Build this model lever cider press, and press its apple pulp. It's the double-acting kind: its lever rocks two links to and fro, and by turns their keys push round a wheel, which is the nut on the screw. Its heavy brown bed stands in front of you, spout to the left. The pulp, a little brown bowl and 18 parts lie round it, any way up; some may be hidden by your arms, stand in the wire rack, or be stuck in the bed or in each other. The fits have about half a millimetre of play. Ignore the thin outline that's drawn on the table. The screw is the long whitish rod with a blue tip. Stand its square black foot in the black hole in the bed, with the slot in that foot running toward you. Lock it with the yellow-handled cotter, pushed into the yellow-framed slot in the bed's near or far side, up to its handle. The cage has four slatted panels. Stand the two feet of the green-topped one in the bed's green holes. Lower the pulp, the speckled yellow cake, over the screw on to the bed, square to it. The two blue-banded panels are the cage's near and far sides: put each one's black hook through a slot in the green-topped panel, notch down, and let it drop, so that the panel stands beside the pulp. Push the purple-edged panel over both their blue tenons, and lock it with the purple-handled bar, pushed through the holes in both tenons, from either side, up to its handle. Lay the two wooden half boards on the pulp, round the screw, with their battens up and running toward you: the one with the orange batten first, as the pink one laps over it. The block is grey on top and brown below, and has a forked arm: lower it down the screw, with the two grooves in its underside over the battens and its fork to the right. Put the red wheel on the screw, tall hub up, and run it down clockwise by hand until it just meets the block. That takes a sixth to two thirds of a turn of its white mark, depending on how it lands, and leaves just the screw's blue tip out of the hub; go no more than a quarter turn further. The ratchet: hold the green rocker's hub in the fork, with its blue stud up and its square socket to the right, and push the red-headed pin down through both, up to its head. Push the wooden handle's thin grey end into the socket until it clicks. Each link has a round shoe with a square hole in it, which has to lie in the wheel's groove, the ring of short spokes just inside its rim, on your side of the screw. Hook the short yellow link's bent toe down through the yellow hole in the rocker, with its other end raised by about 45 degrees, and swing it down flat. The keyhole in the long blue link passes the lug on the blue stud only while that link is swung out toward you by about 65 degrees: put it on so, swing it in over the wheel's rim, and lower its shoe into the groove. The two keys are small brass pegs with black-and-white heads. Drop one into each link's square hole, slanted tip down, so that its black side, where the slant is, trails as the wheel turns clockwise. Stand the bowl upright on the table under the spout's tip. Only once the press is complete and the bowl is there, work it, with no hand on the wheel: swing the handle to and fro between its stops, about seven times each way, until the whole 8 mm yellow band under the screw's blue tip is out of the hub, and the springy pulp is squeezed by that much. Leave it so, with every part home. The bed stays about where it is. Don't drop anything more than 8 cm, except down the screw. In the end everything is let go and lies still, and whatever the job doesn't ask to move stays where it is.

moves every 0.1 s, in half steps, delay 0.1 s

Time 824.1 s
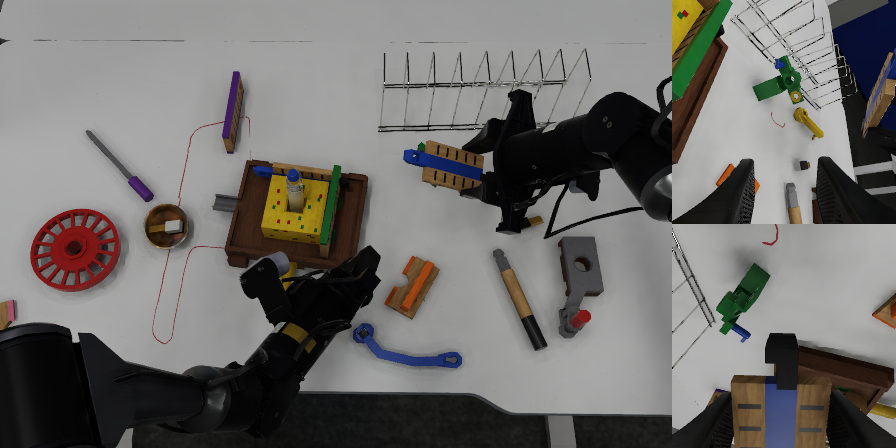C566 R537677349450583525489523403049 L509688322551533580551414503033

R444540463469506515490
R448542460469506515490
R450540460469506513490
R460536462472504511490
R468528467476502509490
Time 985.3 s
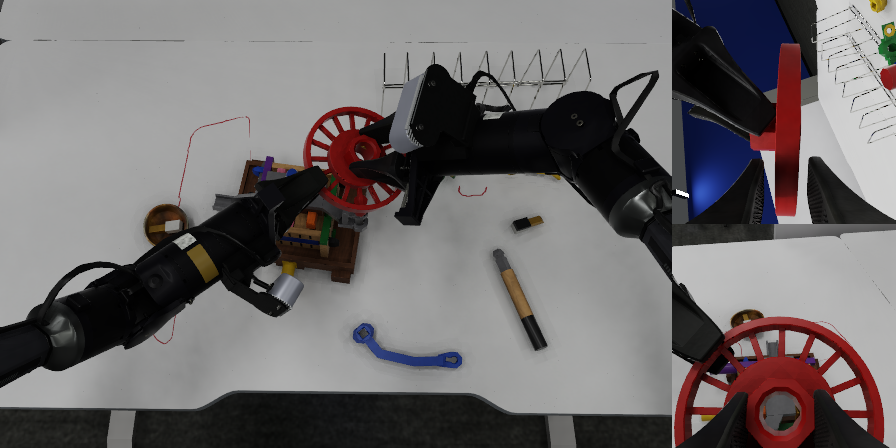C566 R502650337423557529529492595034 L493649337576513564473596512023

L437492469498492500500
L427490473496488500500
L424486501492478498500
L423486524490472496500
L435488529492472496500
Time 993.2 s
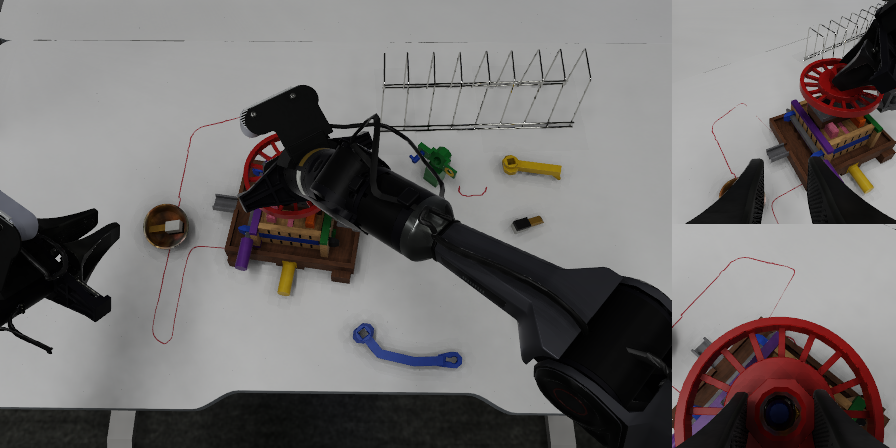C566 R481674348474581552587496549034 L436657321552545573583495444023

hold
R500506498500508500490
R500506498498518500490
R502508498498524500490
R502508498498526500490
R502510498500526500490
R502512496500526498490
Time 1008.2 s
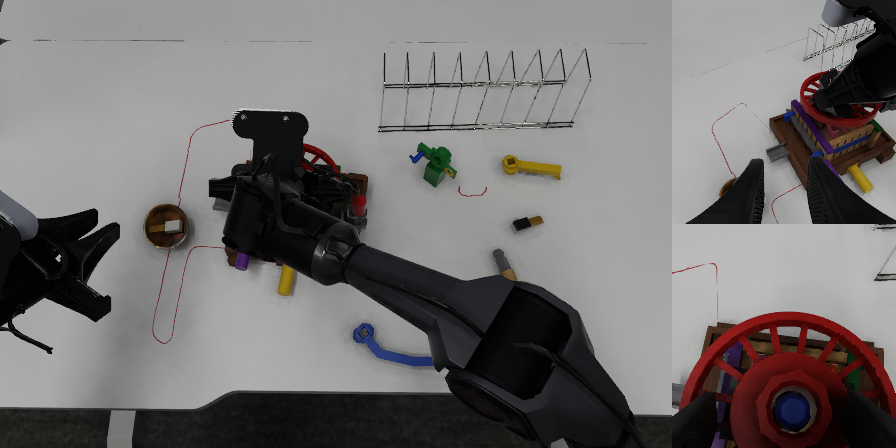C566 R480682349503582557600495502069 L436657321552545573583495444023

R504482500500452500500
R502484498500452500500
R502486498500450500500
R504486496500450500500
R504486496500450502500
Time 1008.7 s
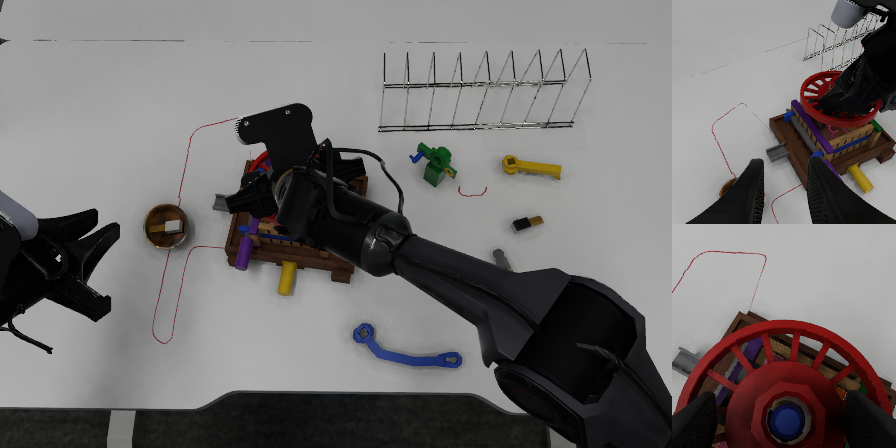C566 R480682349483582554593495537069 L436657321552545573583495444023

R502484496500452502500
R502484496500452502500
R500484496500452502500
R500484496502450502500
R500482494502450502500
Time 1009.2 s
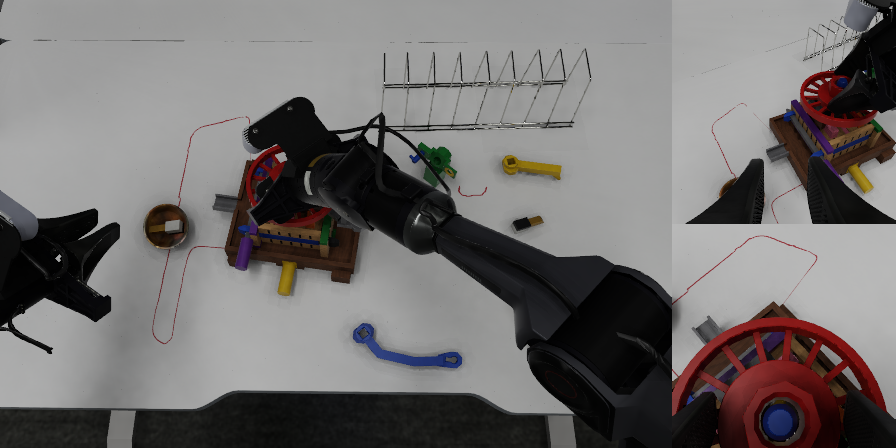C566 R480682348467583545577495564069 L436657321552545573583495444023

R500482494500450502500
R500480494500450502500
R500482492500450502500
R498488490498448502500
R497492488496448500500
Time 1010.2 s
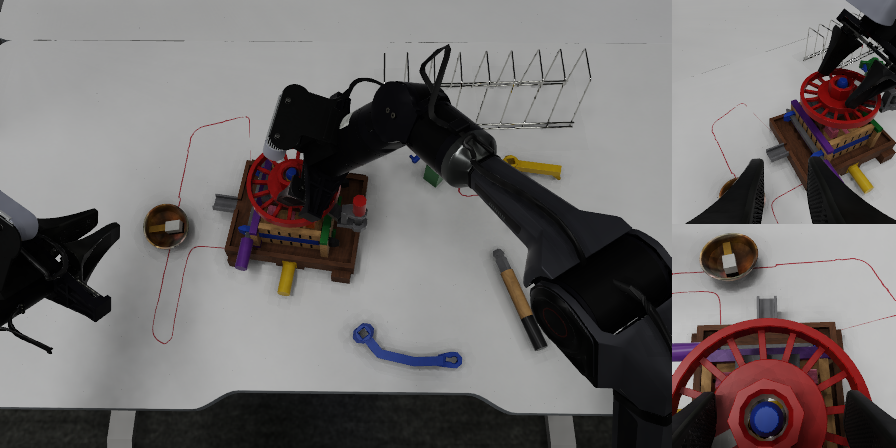C566 R481681347446583517521494598069 L436657321552545573583495444023

R497492488494494504500
R497492488494496502500
R497492488494496502500
R498492490
R498492494
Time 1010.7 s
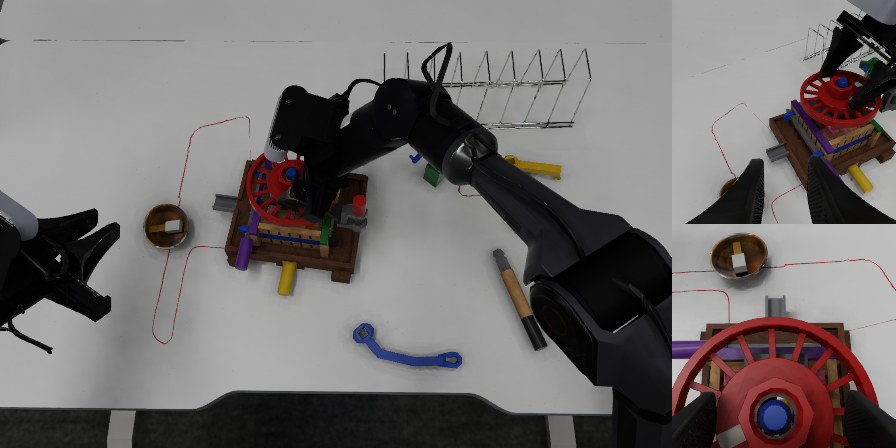C566 R481681346446583513519497598069 L436657321552545573583495444023

R498494498
R500494500
R500496502
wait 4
R502498498496494498500
R506498498492488496500
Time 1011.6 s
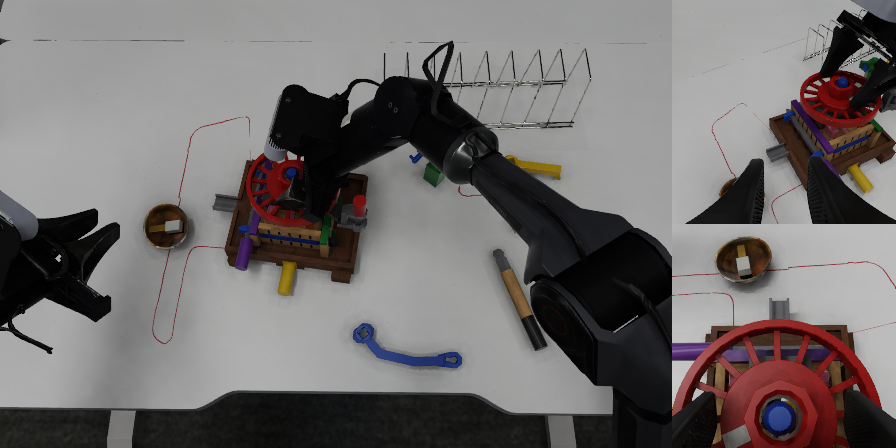C566 R481680346445582513519497598069 L436657321552545573583495444023

R506500498492488496500
R506508496494494496500
R502510496
R500510500
R500510500
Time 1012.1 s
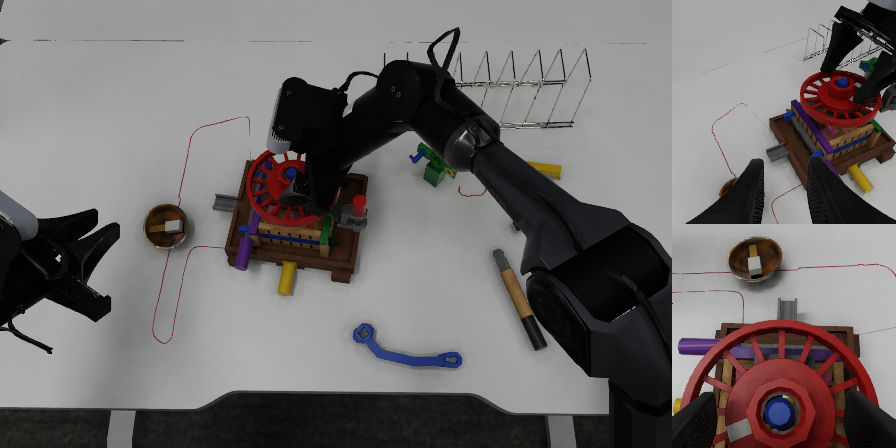C566 R482678346445583507514500599069 L436657321552545573583495444023

R500510498
R502508498
R502506498
R500504498
hold
hold
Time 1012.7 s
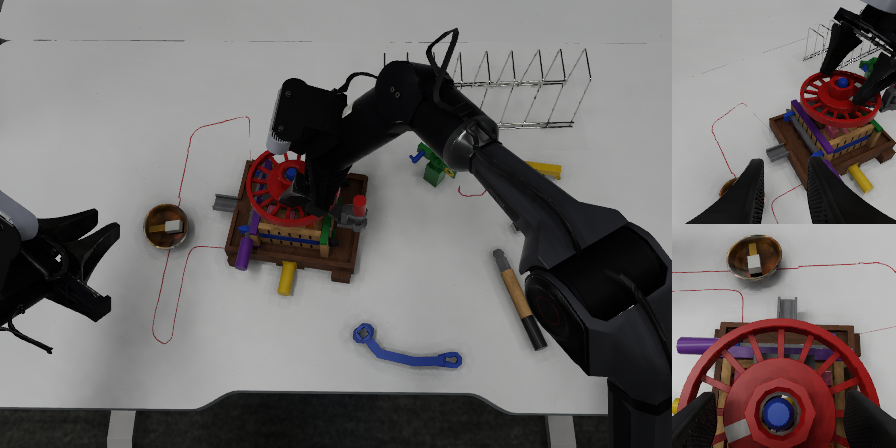C566 R482679346445583507514501599069 L436657321552545573583495444023

hold
hold
hold
R502502500500500500460
R502502500500500500460
R500500500500500500460
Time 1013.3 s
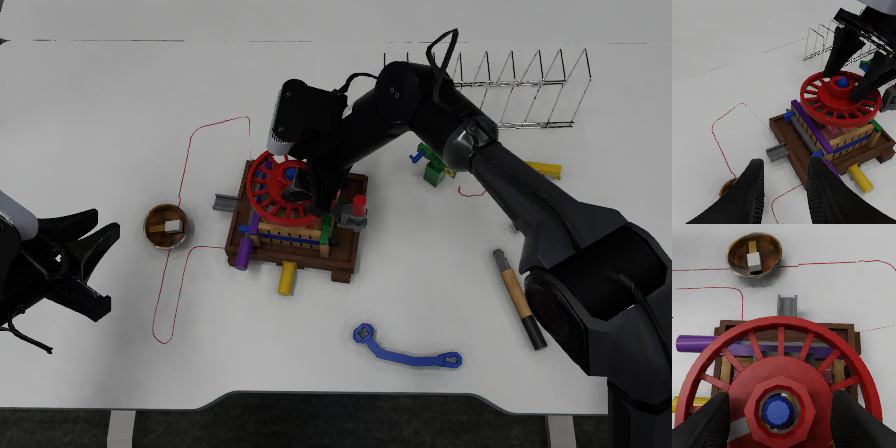C566 R482680346446584507514501599037 L436657321552545573583495444023

R500498500500500500464
R500498502500500500464
R500498502500500500464
hold
hold
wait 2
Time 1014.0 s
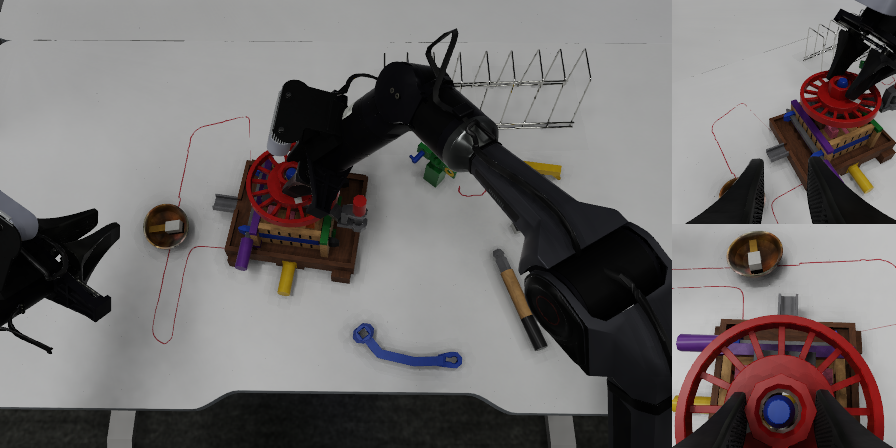C566 R482680346446584507514501599036 L436657321552545573583495444023

R498500498506512504490
R496500498510526506490
R496500500508538506490
R496500502504544504490
R498500502502548502490
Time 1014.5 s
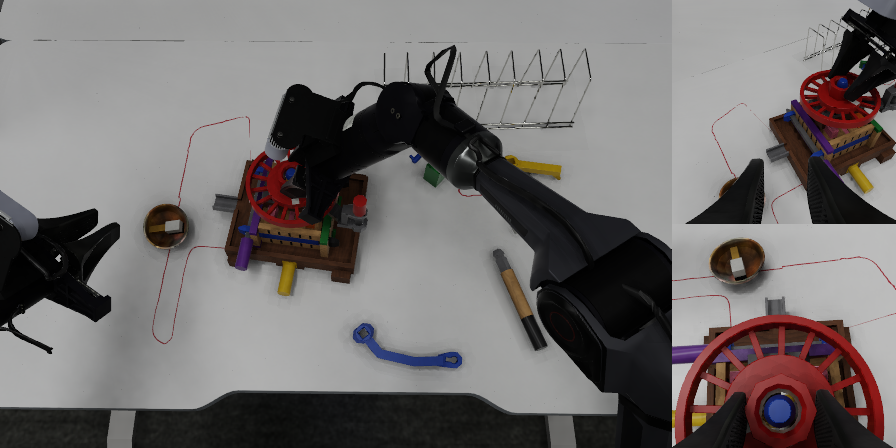C566 R482680346446582517528498596036 L436657321552545573583495444023

R498502502502548500490
R498500502502548502490
R498500502502546502490
R498502502502546502490
R496500502502546502490
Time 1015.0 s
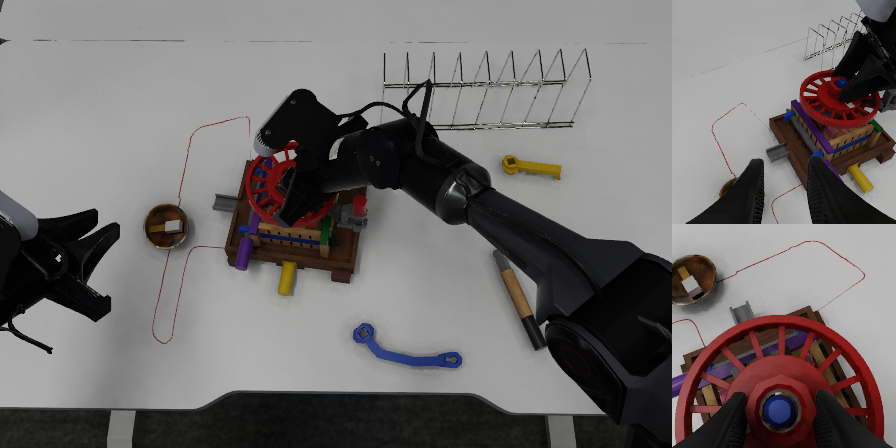C566 R481680346455583534558498582036 L436657321552545573583495444023

R498500502502546502490
R498500502502546502490
R498500502502546504490
R498502502502546504490
R498500502502546502490
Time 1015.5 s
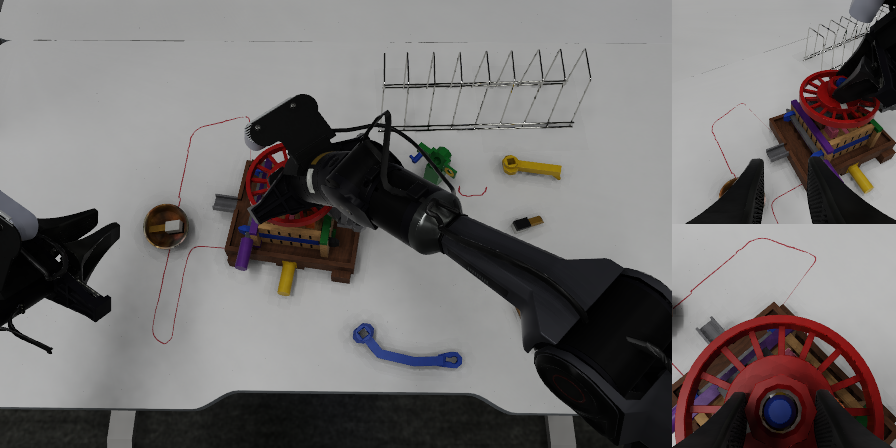C566 R481680348471583548584497555036 L436657321552545573583495444023

R498500502502546502490
R498500502502546502490
R498500502502546502490
R498500502502544502490
R498500502500544500490
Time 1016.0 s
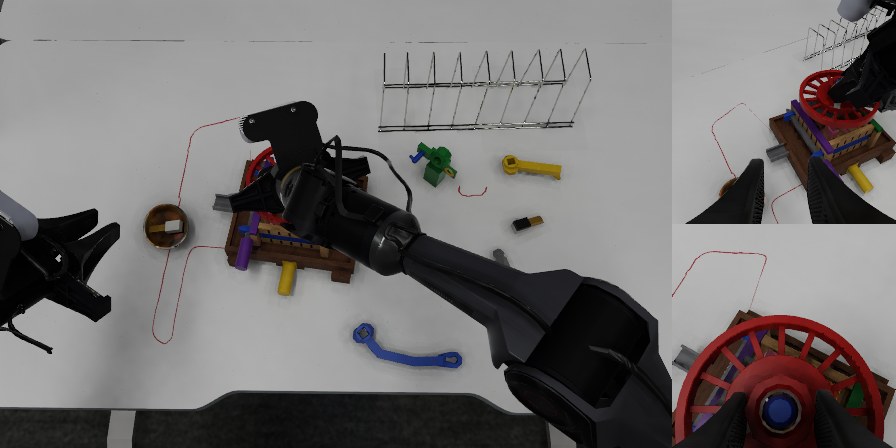C566 R481680348488582555596496527036 L436657321552545573583495444023

R498500502500544500490
R498500502502544502490
R500500502502544502490
R500500502502544502490
R498500502502530500490
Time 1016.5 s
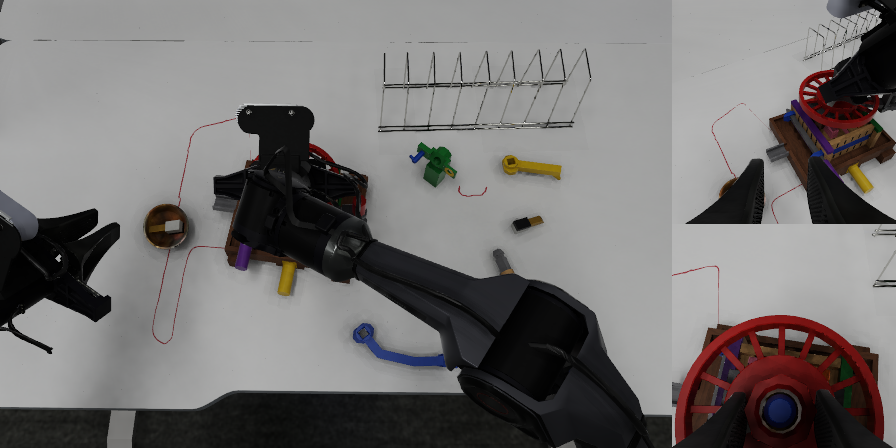C566 R481680349508583556600496491036 L436657321552545573583495444023

R498500502502514500490
hold
hold
hold
hold
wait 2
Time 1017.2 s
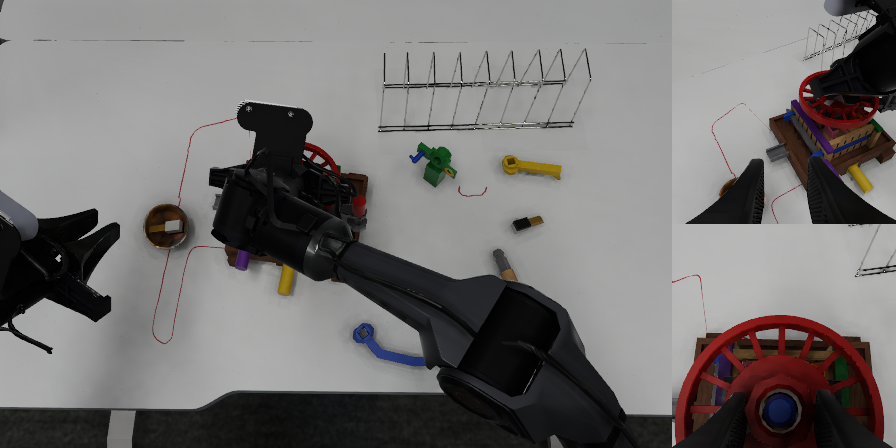C566 R481680350512582555599496484036 L436657321552545573583495444023

R500498502500500500534
R502498500500500500534
R502498500500500500528
R502496500500500500508
R502498500500484500500
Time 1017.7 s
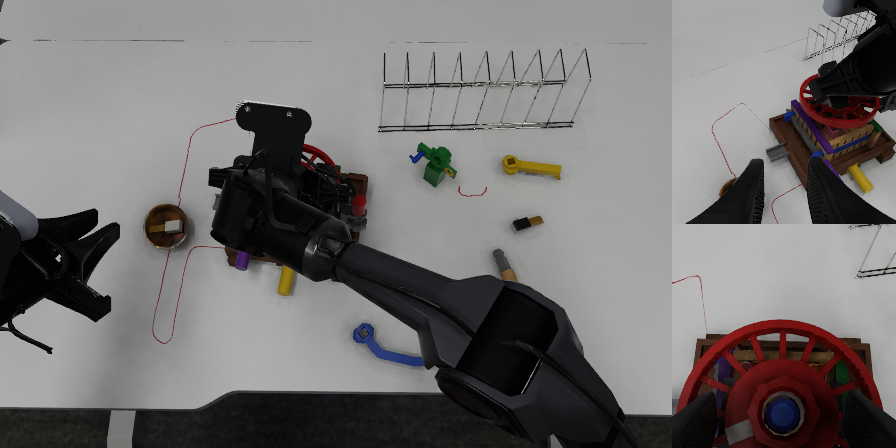C566 R481680350512582556599496484069 L436657321552545573583495444023

R502498500500468500500
R500496498500456500500
R502488502502452502500
R500486502502452502500
R500486500500450504500
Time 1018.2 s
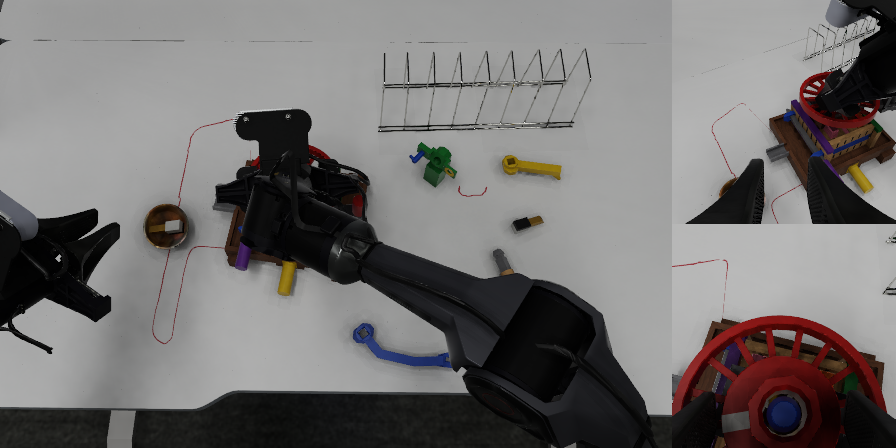C566 R481682349500582557599494509069 L436657321552545573583495444023

R498488498498450504500
R500488496498450504500
R498488496500452504500
R498488496500452504500
R498488496500452504500
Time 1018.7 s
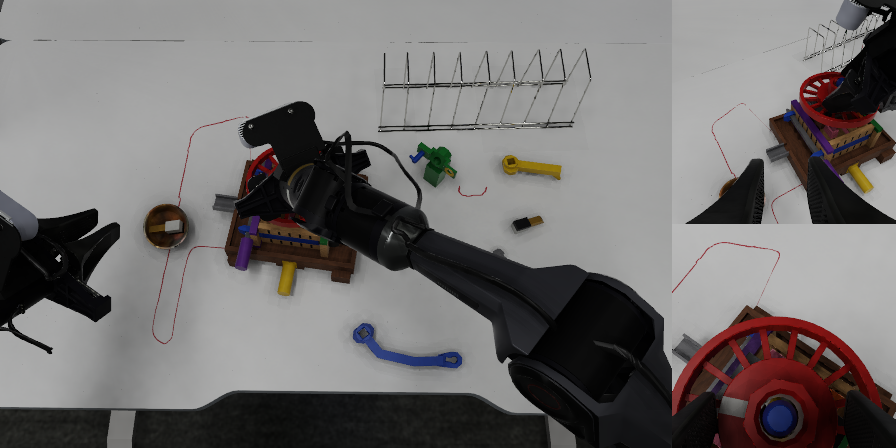C566 R481682349480583552590494544069 L436657321552545573583495444023

R498486496500452504500
R498484496500452504500
R498484496500450504500
R498484496500450506500
R498482496502452506500
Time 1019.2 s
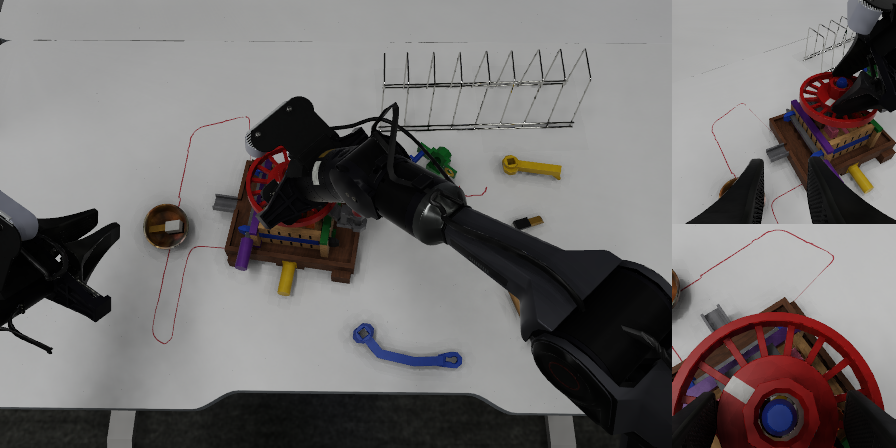C566 R481682347463584540568495573069 L436657321552545573583495444023

R498482496500452506500
R498486494500452504500
R498490492498450502500
R498494492498450502500
R498496490496450502500
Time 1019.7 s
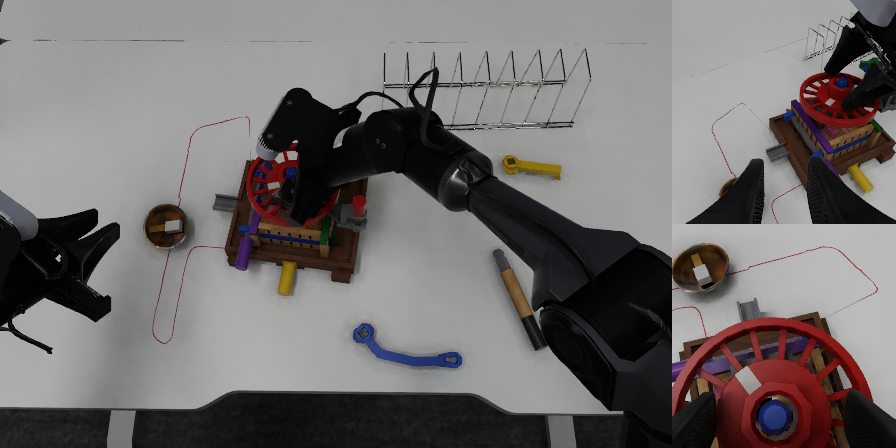C566 R481681347450583524536494593069 L436657321552545573583495444023

R498498490496450504500
R498496490496466504500
R498492490496482504500
R496490492496494504500
R496490492496500504500
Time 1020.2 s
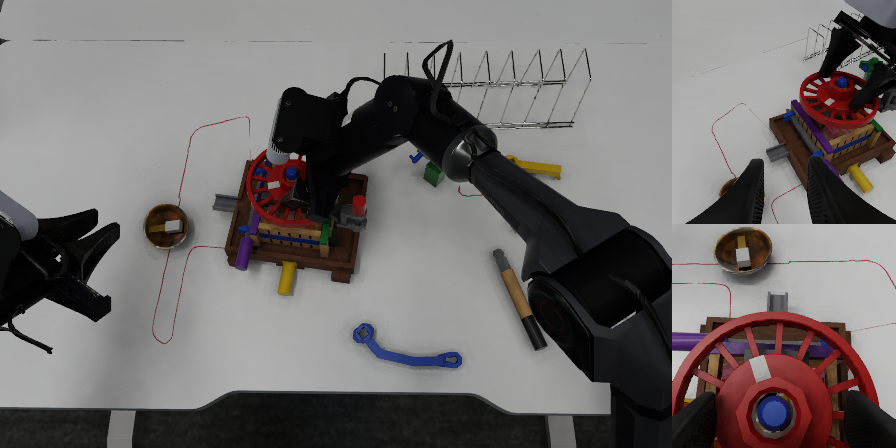C566 R482682347446583513514494599069 L436657321552545573583495444023

R498492494496500506500
R498492494494500506500
R498494494
R500496496
R500496498
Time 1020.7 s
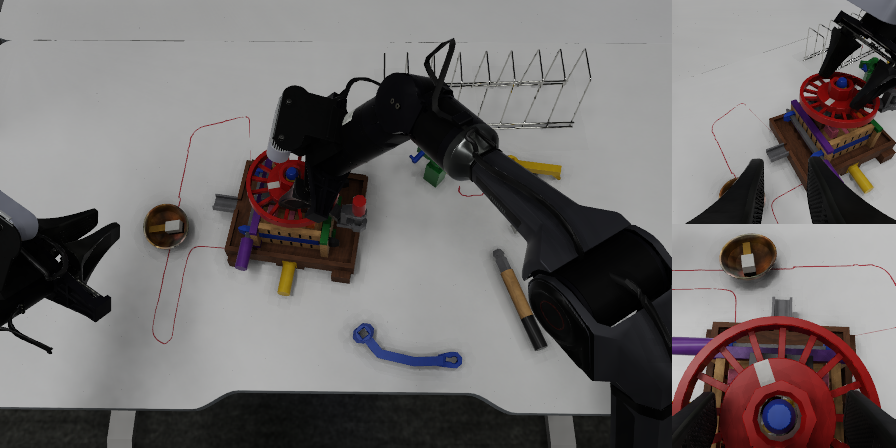C566 R481681346444582511514497599069 L436657321552545573583495444023

hold
hold
R504498500498504504500
R506498498496508506500
R504498500496506506500
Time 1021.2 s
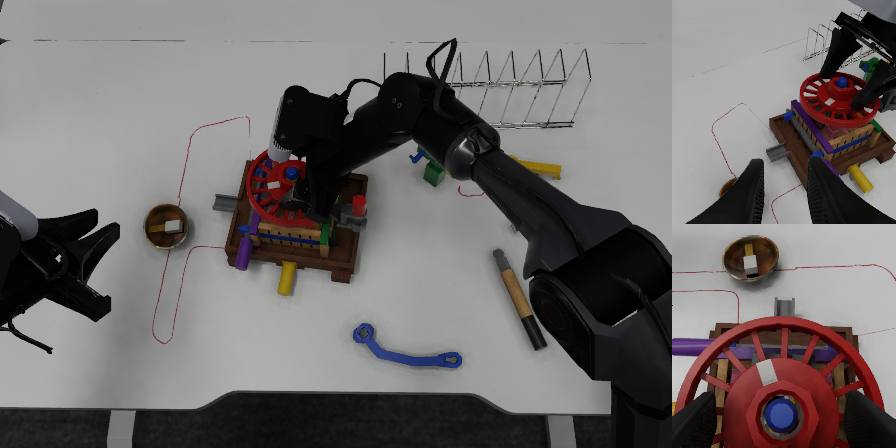C566 R482681345443582510515499599069 L436657321552545573583495444023

R502494504500504504500
R500490508
R500492506
R500492506
R498492506
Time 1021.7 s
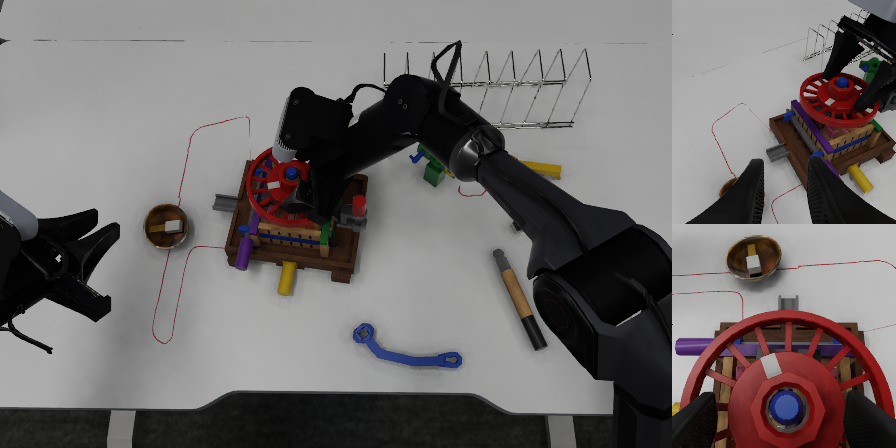C566 R482681345442581509517501599069 L436657321552545573583495444023

R500496504
hold
hold
hold
hold
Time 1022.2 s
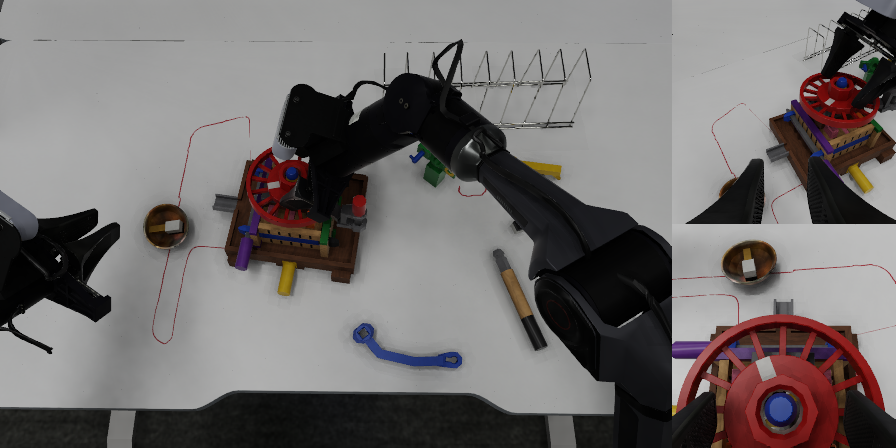C566 R482680346442581510517500598069 L436657321552545573583495444023

R500500498500500500460
R500500500500500500460
R500500500500500500460
R498500500500500500464
R500500500500500500464
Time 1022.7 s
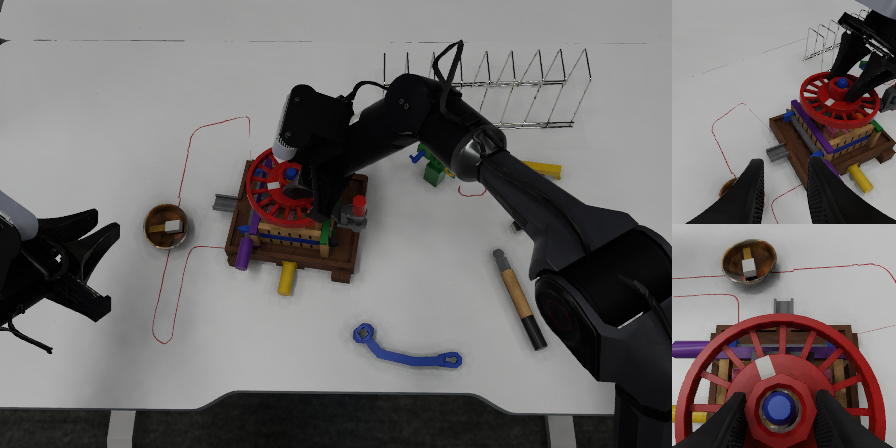C566 R482681346442581510517500598036 L436657321552545573583495444023

R500500500500500500464
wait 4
R498500500502516496490
R496502500504530492490
R496502502504544494490
R498502502502548496490
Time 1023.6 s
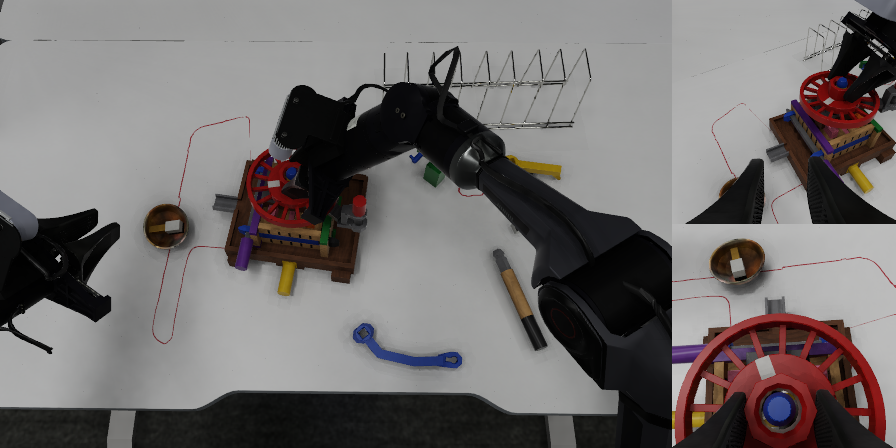C566 R482681346446582519530498595036 L436657321552545573583495444023

R500502502502550498490
R500502502500550500490
R500502504500550500490
R500502504500550500490
R500502504502550500490
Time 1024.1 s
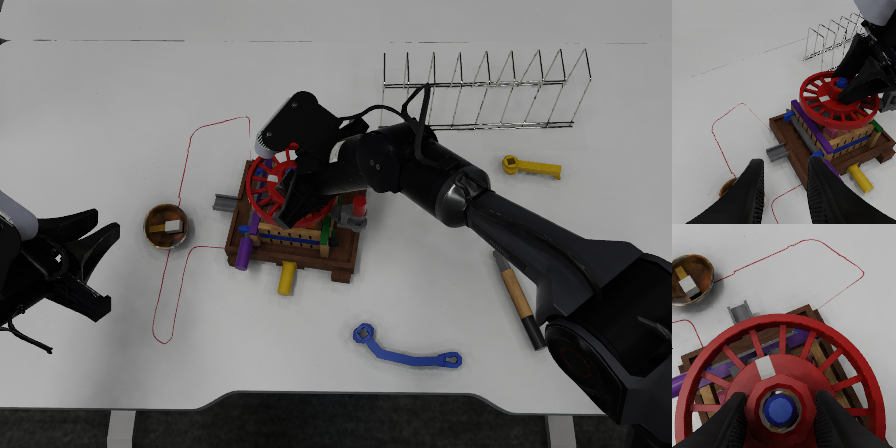C566 R481681347456583535559498581036 L436657321552545573583495444023

R500502504502548500490
R500502504502548500490
R502502504502550500490
R502502504500550500490
R500502504500550498490
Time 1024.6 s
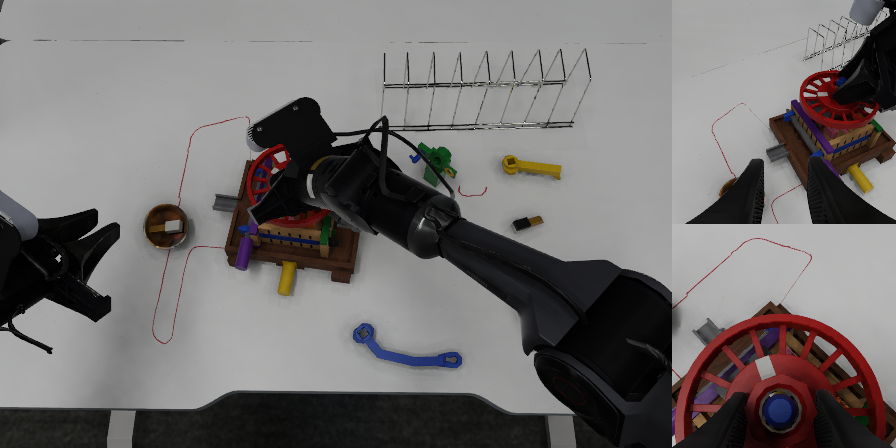C566 R481681347473583549586498551036 L436657321552545573583495444023

R500502506502550498490
R502502506502550498490
R502500506502552498490
R504500506502552498490
R504500504502534498490
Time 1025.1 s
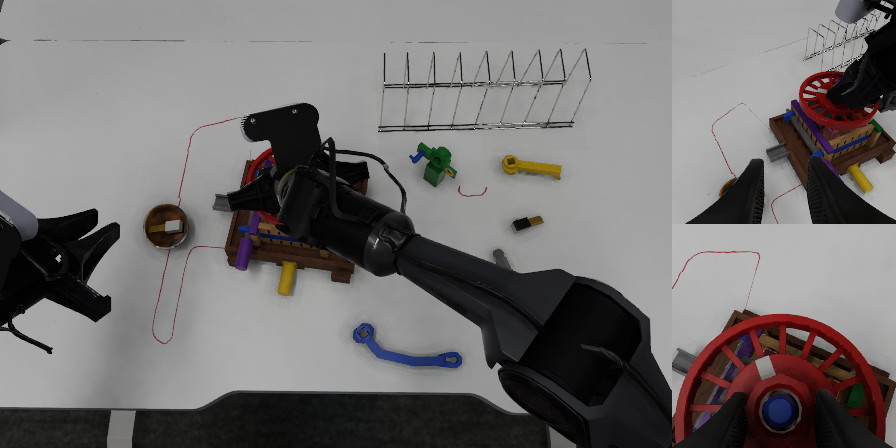C566 R481681349490583555598497522036 L436657321552545573583495444023

R504500504504518498490
R502500504504506496490
R500500504504502496490
R500500504
R500500504
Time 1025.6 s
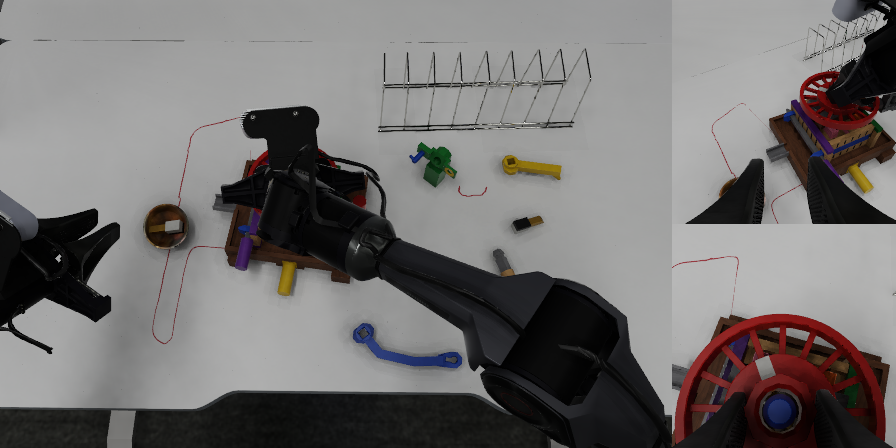C566 R481681349496583556599498511036 L436657321552545573583495444023

hold
hold
hold
hold
hold
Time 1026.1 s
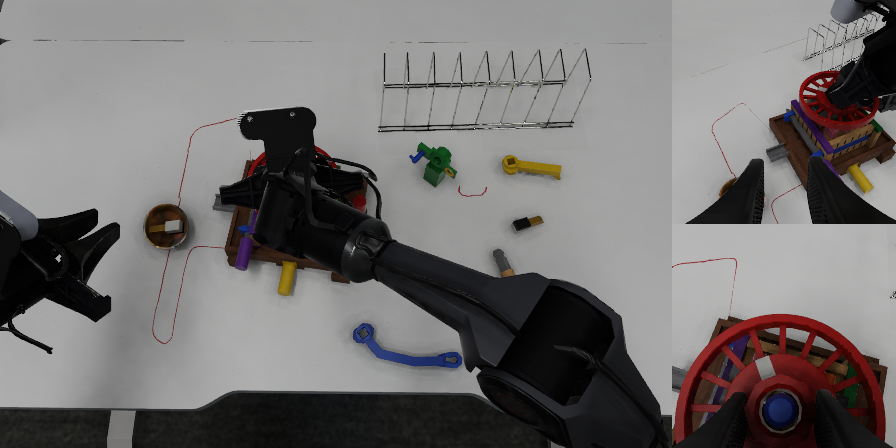C566 R481681349497582557599496511036 L436657321552545573583495444023

R502502502500512500490
R502502500500522500490
R502502500498532502490
R504502500498534502490
R504502500498534502490
R504502498500534500490
